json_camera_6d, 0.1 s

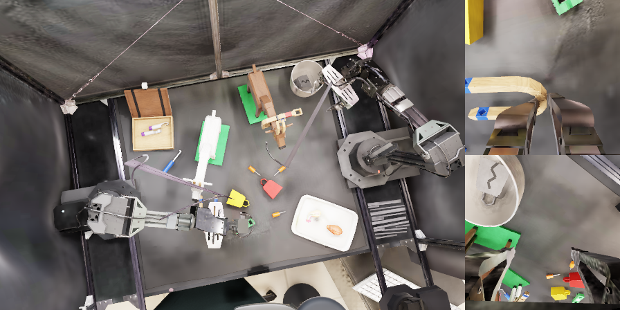R 303 -187 1221, -31 29 90, 66 76 -1, 71. L -87 242 1272, -25 15 96, -3 99 -16, 9. Camera 1346, 1 -15 -99
{"right": {"position": [0.303, -0.187, 1.221], "rotation": [0.687, -0.589, 0.425, 0.655, 0.755, -0.013], "gripper": 0.071}, "left": {"position": [-0.087, 0.242, 1.272], "rotation": [0.968, 0.073, 0.241, -0.033, 0.986, -0.164], "gripper": 0.009}}

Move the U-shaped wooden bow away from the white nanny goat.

{"right": {"position": [0.312, -0.149, 1.220], "rotation": [0.609, -0.682, 0.405, 0.746, 0.665, -0.002], "gripper": 0.072}, "left": {"position": [-0.083, 0.261, 1.260], "rotation": [0.991, 0.088, 0.104, -0.068, 0.981, -0.180], "gripper": 0.000}}
